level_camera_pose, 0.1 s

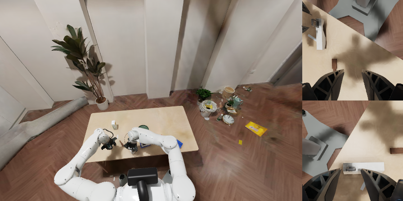R -185 1178 467, -21 96 -16, -61 -1 79, 35. L -356 1135 472, 17 99 3, -78 15 -61, 30. Camera 1257, 0 73 68, 100 0 0
R454795367479596484439499579035 L411784368517599503422515439030

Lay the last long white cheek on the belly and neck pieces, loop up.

R454797366479597485439499580034
